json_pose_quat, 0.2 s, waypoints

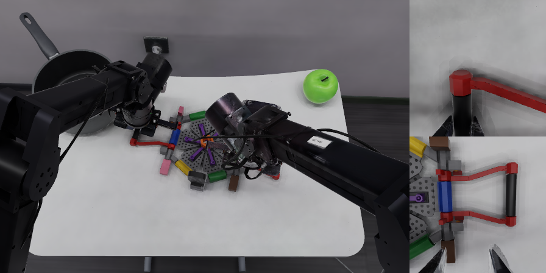R 316 -123 96, 26 -14 -95, -25 -97 8, 35. L 424 127 18, 15 12 -98, -24 -96 -15, 13. Camera 19 -13 841, 42 -2 -91, 0 -100 2
{"right": {"position": [0.316, -0.123, 0.096], "rotation": [0.057, 0.981, -0.118, 0.141], "gripper": 0.035}, "left": {"position": [0.424, 0.127, 0.018], "rotation": [0.070, -0.987, 0.126, -0.066], "gripper": 0.013}}

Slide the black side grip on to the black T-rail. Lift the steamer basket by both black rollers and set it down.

{"right": {"position": [0.331, -0.153, 0.093], "rotation": [0.040, 0.984, -0.117, 0.130], "gripper": 0.033}, "left": {"position": [0.421, 0.129, 0.013], "rotation": [0.073, -0.988, 0.127, -0.058], "gripper": 0.000}}
